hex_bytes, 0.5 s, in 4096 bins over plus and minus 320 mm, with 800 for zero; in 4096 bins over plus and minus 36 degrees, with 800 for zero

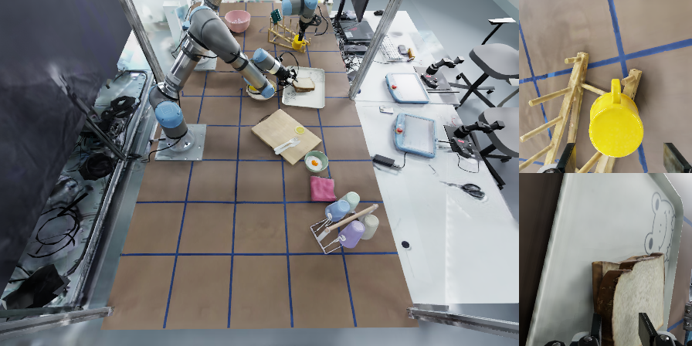R 227 963 1203, 73 67 12, 66 -74 11, 37. L 285 862 1561, 0 86 51, -21 50 -84, 78. Camera 1010, 0 87 49, 100 -1 0

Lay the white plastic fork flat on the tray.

80383A7788008008009628008008008008008001D6
